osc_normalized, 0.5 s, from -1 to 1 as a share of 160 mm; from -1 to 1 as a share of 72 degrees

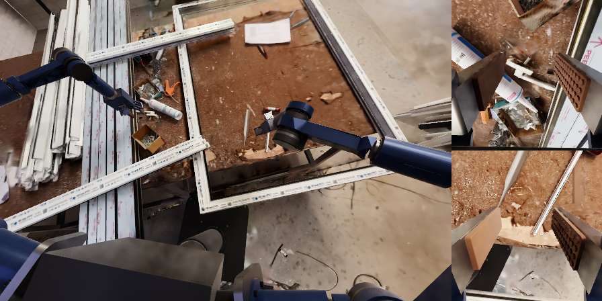R 504 -244 188, 30 15 -94, 43 -90 -1, 48. L 552 390 148, 14 1 -99, -44 90 -5, 48. Camera 142 -175 874, 34 12 -93, 14 -99 -7

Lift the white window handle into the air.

[0.000, 0.000, 0.000, 0.000, 0.000, 0.000, -0.31, 0.311, 0.274, -0.181, -0.040, -0.082, 0.628, -0.33]
